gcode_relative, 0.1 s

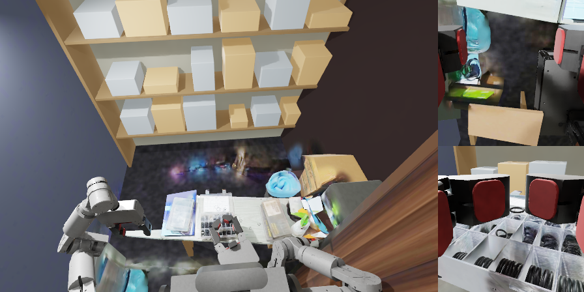R 447 8 73, 94 35 -4, 35 -94 0, 2. L 376 428 144, -1 0 -100, -4 -100 0, 106. Camera -47 22 1266, 65 -3 -76, -7 -100 -2

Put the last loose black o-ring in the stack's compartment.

T1 G91 G1 X2.9 Y1.1 Z-2.0 A0.0 B0.0 C0.0 S0.0
